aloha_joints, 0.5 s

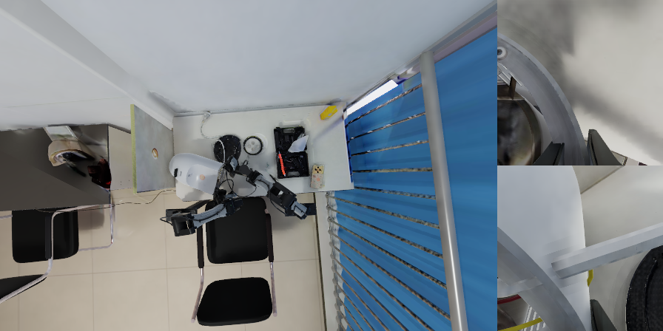R joints 52 132 69 48 -20 19, 315 98 79, 29 93 -23, 84 -36 -40, 8. L joints -77 116 74 -72 -39 14, 162 153 61, 54 44 -72, -84 29 -46, 14. Camera 249 -73 1207, 5 1 -100, -4 -100 -1
[-1.347, 2.020, 1.295, -1.253, -0.673, 0.250, 0.14, 0.909, 2.297, 1.203, 0.842, -0.345, 0.340, 0.09]

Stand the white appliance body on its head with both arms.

[-1.379, 1.867, 1.584, -1.360, -0.524, 0.231, 0.00, 0.927, 1.912, 0.977, 0.800, -0.128, 0.337, 0.03]
